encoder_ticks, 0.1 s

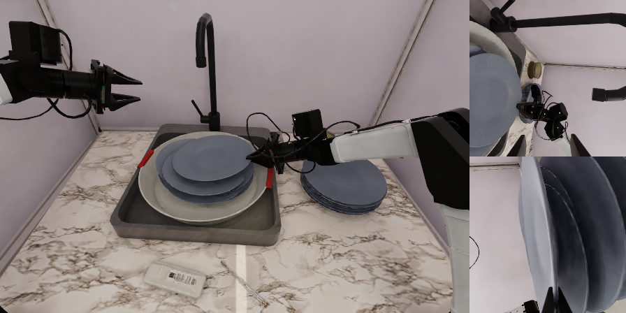R joints 27 124 82 8 -45 69, 443 -50 122, 22 89 -39, -16 -36 -92, 3. L joints -6 96 88 -20 45 -68, 453 237 320, 55 -77 -33, 17 -28 94, 38. Camera -79 1 563, 77 -1 -64, 0 -100 2
2353,3455,2985,2141,1538,2836,3,1977,3145,3050,1820,2561,1276,38

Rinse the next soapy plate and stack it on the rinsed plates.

2389,3393,3021,2119,1639,2924,0,1977,3145,3050,1820,2561,1276,38
